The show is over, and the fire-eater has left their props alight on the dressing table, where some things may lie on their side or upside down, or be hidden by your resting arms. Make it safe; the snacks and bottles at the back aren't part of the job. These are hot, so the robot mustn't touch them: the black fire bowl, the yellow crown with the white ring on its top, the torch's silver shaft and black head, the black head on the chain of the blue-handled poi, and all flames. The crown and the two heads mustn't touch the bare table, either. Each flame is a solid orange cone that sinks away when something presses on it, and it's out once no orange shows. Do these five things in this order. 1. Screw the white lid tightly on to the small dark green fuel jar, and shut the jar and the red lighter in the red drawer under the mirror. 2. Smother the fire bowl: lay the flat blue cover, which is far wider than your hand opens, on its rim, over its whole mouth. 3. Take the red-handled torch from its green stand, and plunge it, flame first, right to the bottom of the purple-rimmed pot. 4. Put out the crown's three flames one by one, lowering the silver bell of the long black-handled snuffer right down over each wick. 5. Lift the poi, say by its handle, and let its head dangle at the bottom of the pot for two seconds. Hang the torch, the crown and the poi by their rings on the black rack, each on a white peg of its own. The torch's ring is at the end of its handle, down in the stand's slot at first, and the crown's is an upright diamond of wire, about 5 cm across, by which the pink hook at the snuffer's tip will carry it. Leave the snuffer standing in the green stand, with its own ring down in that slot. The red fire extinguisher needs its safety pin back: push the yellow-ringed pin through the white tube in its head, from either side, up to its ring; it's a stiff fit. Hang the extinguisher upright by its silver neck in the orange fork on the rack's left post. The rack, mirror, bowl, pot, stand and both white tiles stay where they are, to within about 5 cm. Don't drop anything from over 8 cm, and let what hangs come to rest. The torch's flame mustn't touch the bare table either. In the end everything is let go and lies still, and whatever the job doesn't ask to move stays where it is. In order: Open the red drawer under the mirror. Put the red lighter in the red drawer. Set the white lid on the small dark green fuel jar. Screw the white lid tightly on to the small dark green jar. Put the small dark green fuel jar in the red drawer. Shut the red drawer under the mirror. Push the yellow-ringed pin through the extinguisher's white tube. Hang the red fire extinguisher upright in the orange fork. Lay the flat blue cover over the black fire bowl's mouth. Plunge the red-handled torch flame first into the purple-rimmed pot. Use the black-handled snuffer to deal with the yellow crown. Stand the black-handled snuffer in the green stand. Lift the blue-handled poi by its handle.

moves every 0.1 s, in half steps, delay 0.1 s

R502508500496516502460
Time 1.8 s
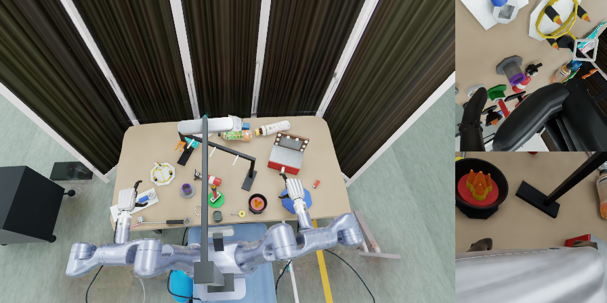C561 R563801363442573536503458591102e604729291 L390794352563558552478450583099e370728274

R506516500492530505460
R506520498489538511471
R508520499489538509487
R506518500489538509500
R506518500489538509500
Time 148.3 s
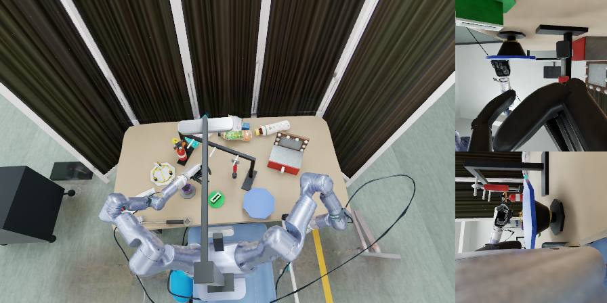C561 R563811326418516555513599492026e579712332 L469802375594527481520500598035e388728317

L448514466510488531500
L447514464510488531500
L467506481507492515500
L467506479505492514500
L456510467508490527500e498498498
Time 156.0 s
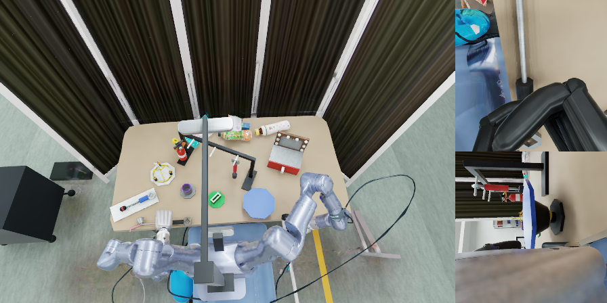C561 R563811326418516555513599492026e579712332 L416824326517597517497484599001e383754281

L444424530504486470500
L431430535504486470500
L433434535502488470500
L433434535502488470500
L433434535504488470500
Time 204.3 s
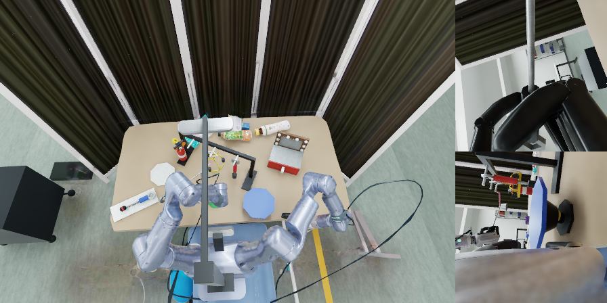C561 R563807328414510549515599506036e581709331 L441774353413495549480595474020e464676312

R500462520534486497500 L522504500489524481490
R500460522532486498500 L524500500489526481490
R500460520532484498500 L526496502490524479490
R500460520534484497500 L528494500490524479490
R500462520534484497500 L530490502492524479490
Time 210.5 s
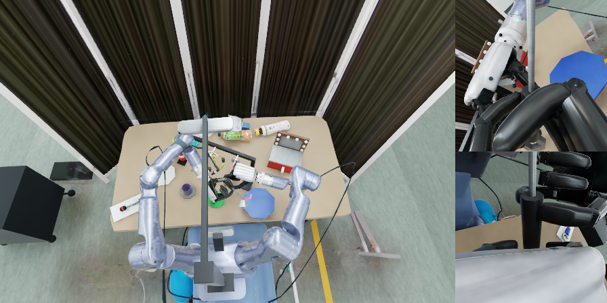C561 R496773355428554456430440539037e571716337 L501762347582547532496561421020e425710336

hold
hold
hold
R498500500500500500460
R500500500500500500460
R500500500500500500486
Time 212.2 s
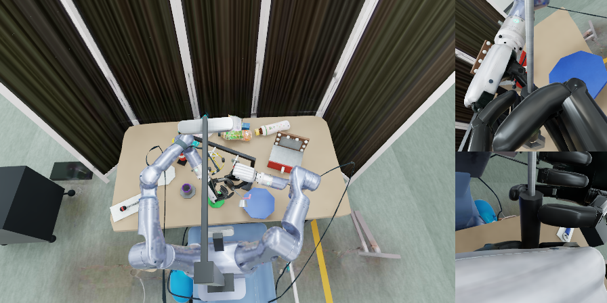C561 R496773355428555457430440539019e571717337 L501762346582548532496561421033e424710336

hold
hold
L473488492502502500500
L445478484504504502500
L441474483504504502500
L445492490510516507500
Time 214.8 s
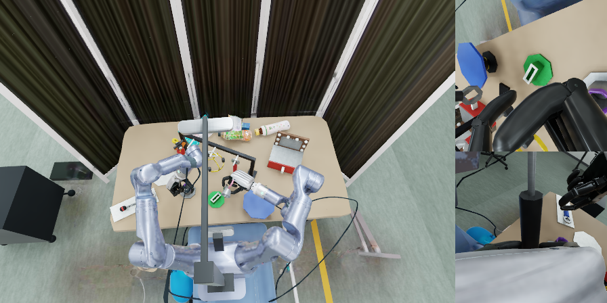C561 R492781353418545466448466578019e573714336 L447787351556582491421557521033e426692332

R488516499486510499490 L447524506511518509500
R486518501488512499490 L439528505511520511500
R486518499488510499490 L438526503511520511500
R484520501486510499490 L439526505511520511500
R482522503486512499490 L435528505511522511500
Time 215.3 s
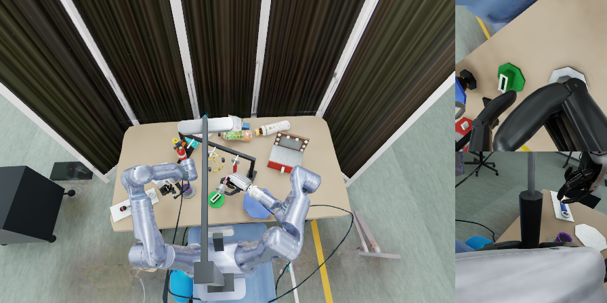C561 R489785353415543469456475586019e571717337 L432793352547588491421546541033e421690331

R480522500486510499490 L440528503511522511500
R480522502486510499490 L438528503511522511500
R478524504486512499490 L435528505511522511500
R478524502486512499490 L438526503511520511500
R478528502486510499490 L440528501511520511500
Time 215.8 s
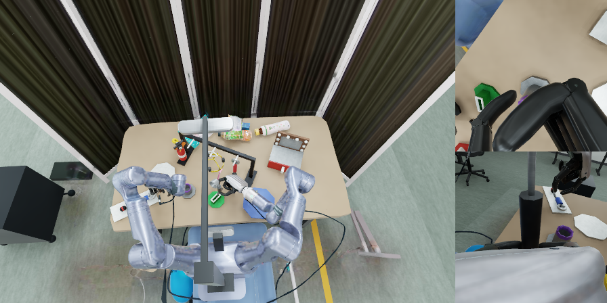C561 R484791355412541474466487593019e567722339 L416801354537593494427533560033e415692330

R476530502486510499490 L438530501511522511500
R478528504488510499490 L440530499509522511500
R482528505490510501490e488530499 L440530499509522511500e484528505
R484532503490508499490e490532497 L436532501511522513500e484536505
R486532501490508499490 L440530499509522513500
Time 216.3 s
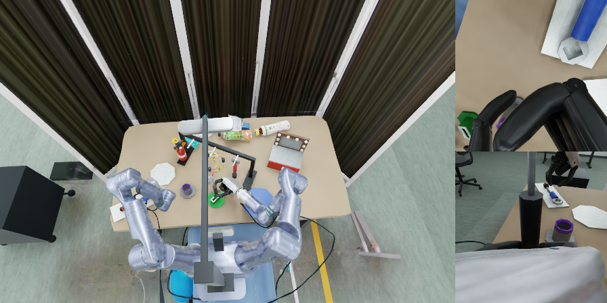C561 R479799356411539478474497597019e562728340 L400808356527596500437518575033e409698330

R492524501496504500490 L444528500507520511500
R498518502 L450524500507516509500
R500514500 L456522499507514509500
R500514498 L466518501507512509500
R500510498 L474512500504508506500
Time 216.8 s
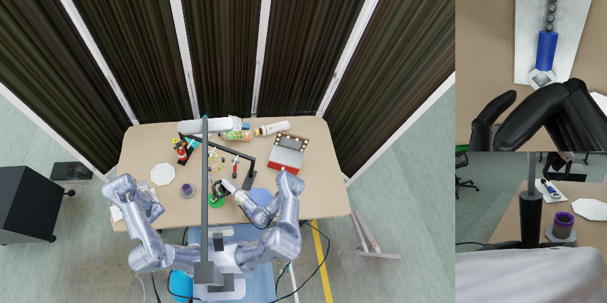C561 R478804356410539479477499597019e560732339 L388814357520598504448507585033e403707329

R500506498 L480510500504508504500
L482508503504506502500
L484508501502506502500
L486508503502506502500
L488508501502504502500e502514502
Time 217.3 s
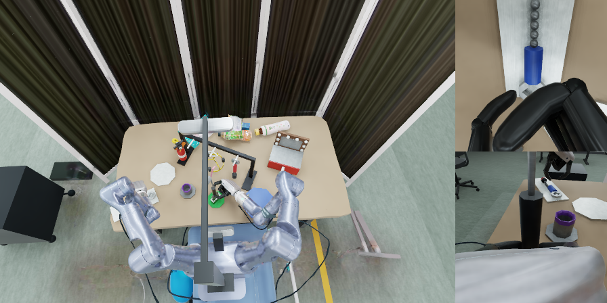C561 R478805356410538479477500597019e560733339 L383816357517598506453503588033e400712328

L488508499504504502500e504514502
L490506501502506504500
L494504500
hold
hold
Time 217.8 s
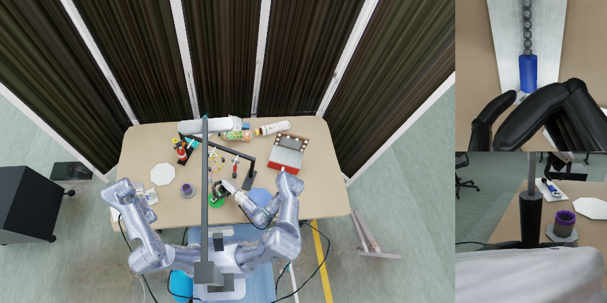C561 R478805356410538479477500597019e560733339 L380817357516599507455501590033e400714328

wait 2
R502508500500500504490
R504518502502502506490
R504524500
R500520500
R500522500
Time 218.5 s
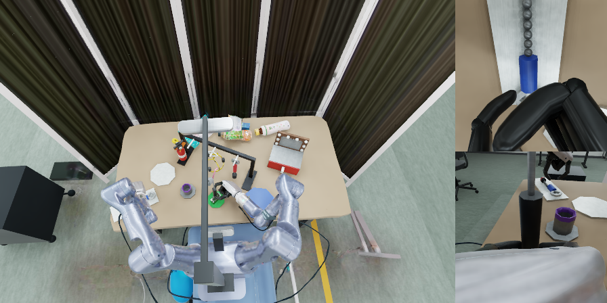C561 R478808356409536480478499597019e561737337 L380817357515599507456501590033e400714328

R500524500
R500522498
R500512500
R500510500
R500512500
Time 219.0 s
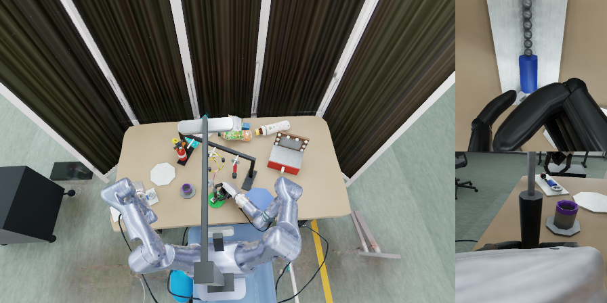C561 R478813356409536480478498597019e560741336 L380817357515599507456501590033e400714328

R500516500
R500516500
R500512500
R500506498
hold
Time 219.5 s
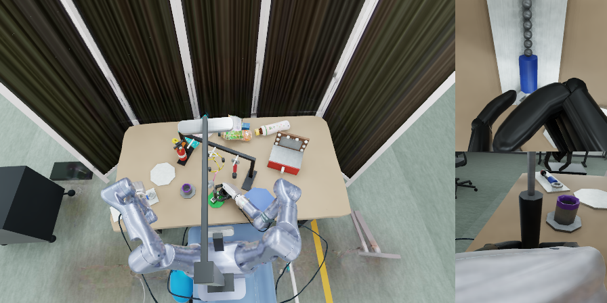C561 R478816356409536480478498597019e560743335 L380817357515599507456501590033e400714328

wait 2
R500500502500500500530
R500500502500500500530
R500500500500500500517
R500500500500500500505
hold
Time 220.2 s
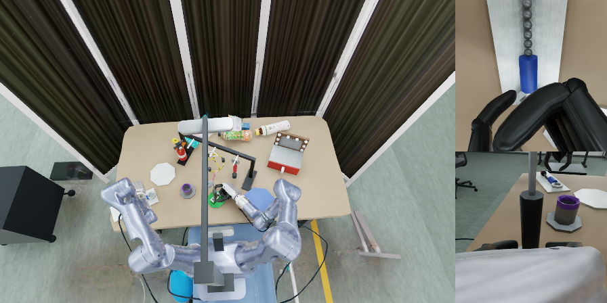C561 R478816356409536480478498597036e560743335 L380817357515599507456501590033e400715328

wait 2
R524492506 L502526500502498500500
R547482512 L504552500
R561472513 L506558496
R560464507 L502548498
R536476505 L502526500
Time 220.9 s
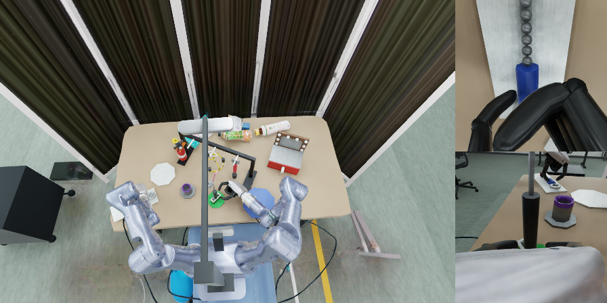C561 R487812358409536480478499597036e565738335 L380826357515599508455499589033e401723328

R528474502 L502510498
R526466496 L500500500
R530466500
R524472502
R516482501
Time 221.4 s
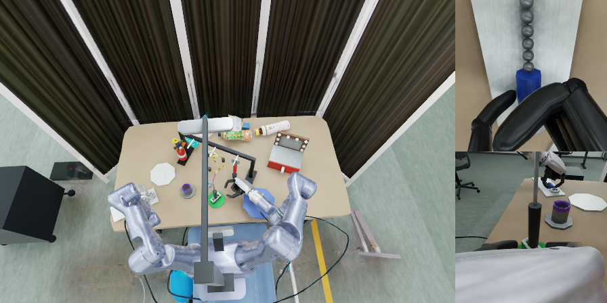C561 R495804358409536480478498597036e571729335 L380828357515599508455500589033e401726328

R512486499
R510486497
R510486499
R510486501
R510488501
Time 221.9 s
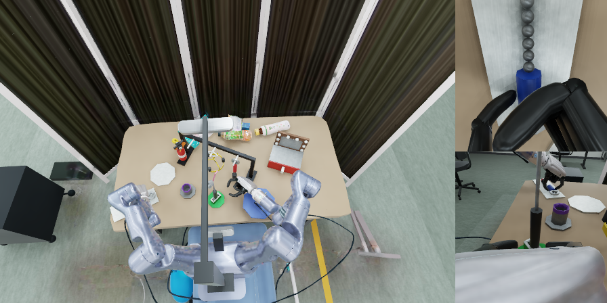C561 R497800358409536480478498597037e574724335 L380828357515599508455500589033e401725328

R510488499
R508490499
R504496500
hold
hold
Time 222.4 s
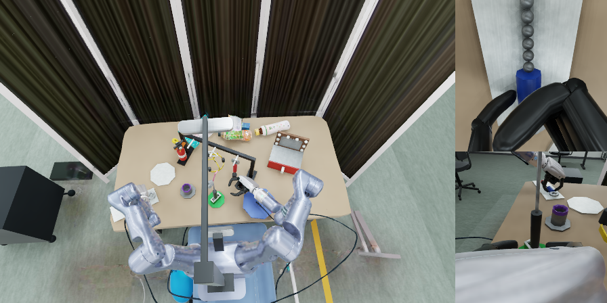C561 R499798358409536480478498597037e575722335 L380828357515599508455500589034e401725328

hold
L502500500500500498463
L502500500500500498463
L500500500500500500482
L498500500500500500482
L500502500500500500482
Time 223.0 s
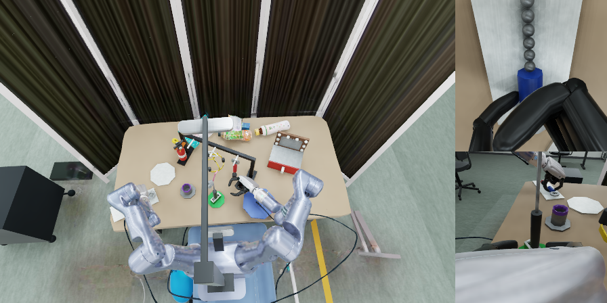C561 R499798358409536480478498597037e575722335 L381828357516598508455500589023e400725327

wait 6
L498482498507500487490
L496464498514500473490
L484456495514500471490
L484458495514500471490
L485462493514500469490
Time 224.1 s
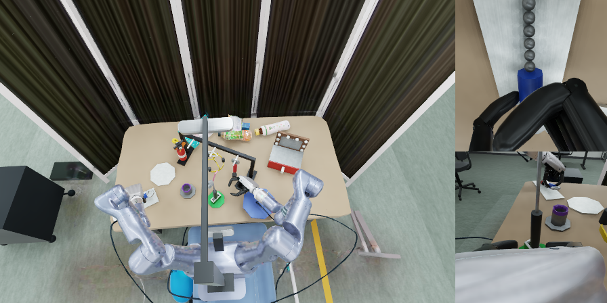C561 R499798358409536480478498597037e575722335 L381822357535592518455500589023e392718322

L485464493516500469490
L483466493516502471490
L481466492516502471490e469482460
L481466492514500471490e475486464
L481468492514502473490
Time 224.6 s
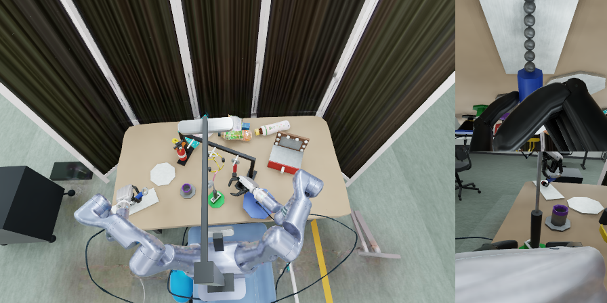C561 R499798358409536480478498597037e575722335 L378812355563571532454501589023e380712309

L483468493516502473490
L481470490516500473490
L483470493516500471490
L482470495516502471490
L485474493516502471490
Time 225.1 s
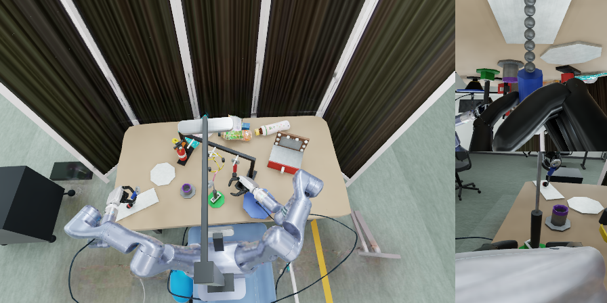C561 R499798358409536480478498597037e575722335 L375805354578547540454501589023e375714301

L487476493516502471490
L487478491516502471490
L487478491516502471490
L487478491516502471490
L487478493518502471490
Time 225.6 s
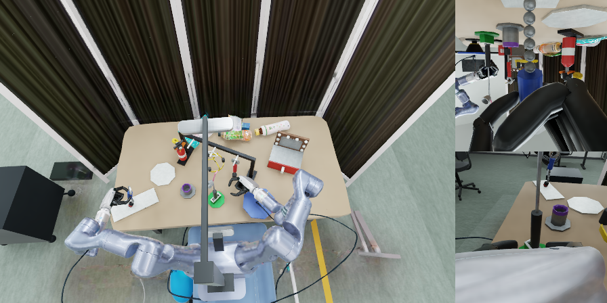C561 R499798358409536480478498597037e575722335 L371798352588516545455501589023e372724292

L487474493518502469490
L489472491516502469490
L490468493514500477490
L490464493512500481490
L494474498509502489490
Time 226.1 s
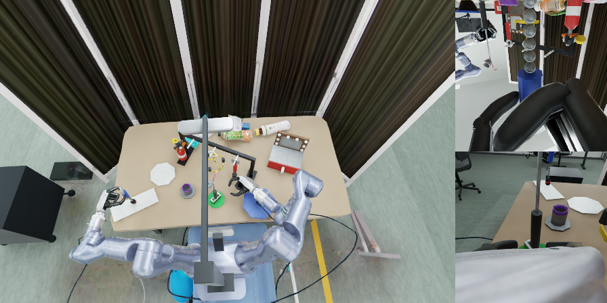C561 R499798358409536480478498597037e575722335 L368791351588486545455502589023e373736284

L500494498
hold
hold
hold
hold
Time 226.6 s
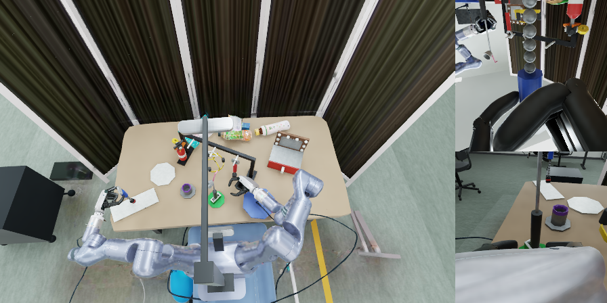C561 R499798358409536480478498597037e575722335 L367789350588482544456500590023e374738283

hold
hold
hold
L521494508
L545490514
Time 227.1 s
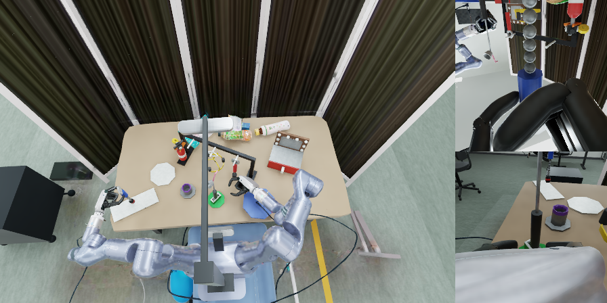C561 R499798358409536480478498597037e575722335 L368789350588483544456500590023e374737284

L557484516
L555486516
L555486516
L555484516
L555484516500502498490
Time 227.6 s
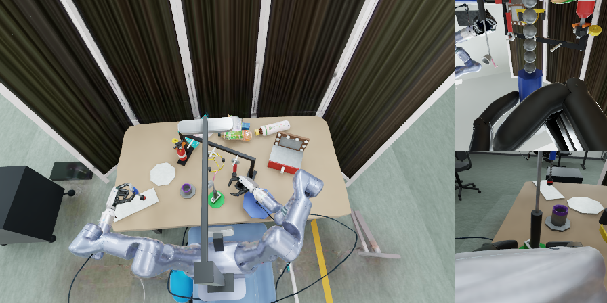C561 R499798358409536480478498597037e575722335 L382787354588483543456500590023e373729290

L553486516
L555486516
L555486514
L555486516502502498490
L555486516e512494529
